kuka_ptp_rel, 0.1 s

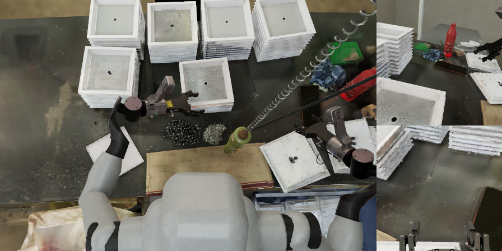R joints -33 35 44 -110 20 35 53, 362 -428 162, 74 33 -59, 39 -92 -2, 71. L joints -24 23 28 -86 -20 27 -56, 456 -28 164, 19 -92 -33, -95 -25 16, 71. Camera 45 30 1207, 30 -2 -96, -4 -100 0

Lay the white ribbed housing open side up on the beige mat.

L: PTP_REL {A1 -3.76, A2 -0.03, A3 4.12, A4 1.68, A5 0.02, A6 -0.16, A7 0.14}
